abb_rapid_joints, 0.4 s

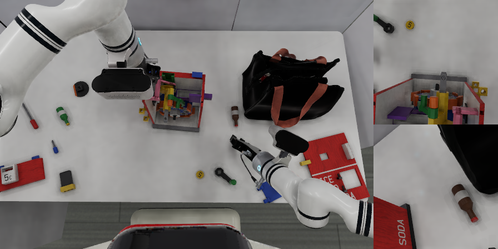R joints 17 80 -161 -109 -10 42 126, 308 -163 55, 55 28 -78, -25 -84 -48, 25. L joints -84 -87 118 51 99 97 -43, 410 86 262, 2 -8 -100, 5 100 -8, 17. Camera 147 -11 866, 25 0 -97, -1 -100 0
T_ROB_R: MoveAbsJ [17.3,79.9,-160.9,-109.2,-10.1,41.8,126.1], vmax, fine, tool0;
T_ROB_R: g_MoveTo 24.5;
T_ROB_L: MoveAbsJ [-83.9,-87.4,118.1,51.2,99.4,97.0,-42.5], vmax, fine, tool0;
T_ROB_L: g_MoveTo 17.3;

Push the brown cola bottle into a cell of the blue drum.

T_ROB_R: MoveAbsJ [21.6,79.1,-162.1,-109.0,-3.8,44.5,113.1], vmax, fine, tool0;
T_ROB_R: g_MoveTo 25.0;
T_ROB_L: g_MoveTo 18.2;
